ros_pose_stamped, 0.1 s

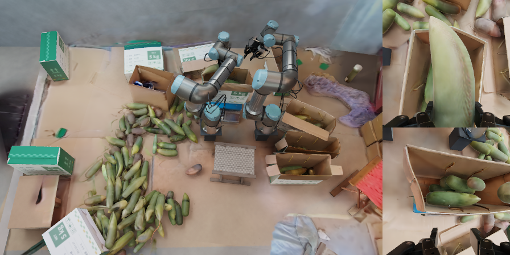R 434 -64 470, -11 40 -91, 7 92 39, 50. L 368 148 437, -1 0 -100, 100 10 -1, 57. Camera -949 364 2039, 45 0 -89, 0 -100 0
right_pose: {position: {x: 0.4338, y: -0.0636, z: 0.4698}, orientation: {x: -0.023, y: -0.977, z: -0.201, w: 0.062}}
right_gripper: {position: 0.0503}
left_pose: {position: {x: 0.3676, y: 0.1478, z: 0.4371}, orientation: {x: -0.672, y: -0.741, z: 0.004, w: 0.001}}
left_gripper: {position: 0.0567}

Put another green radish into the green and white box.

right_pose: {position: {x: 0.4336, y: -0.0636, z: 0.4697}, orientation: {x: -0.023, y: -0.977, z: -0.201, w: 0.062}}
right_gripper: {position: 0.0498}
left_pose: {position: {x: 0.3481, y: 0.0950, z: 0.4382}, orientation: {x: -0.723, y: -0.690, z: 0.004, w: 0.002}}
left_gripper: {position: 0.0167}
